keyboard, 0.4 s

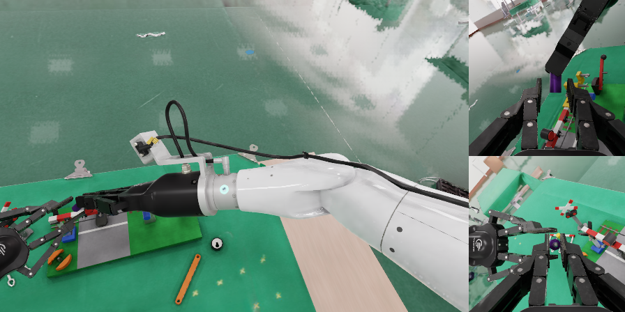R -226 470 258, -94 34 9, 29 60 74, 13. L -251 483 246, 59 18 78, 66 45 -60, 30. Camera 742, 7 77 63, 100 -9 0

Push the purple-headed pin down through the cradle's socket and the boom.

R> x13 L> d1 w1
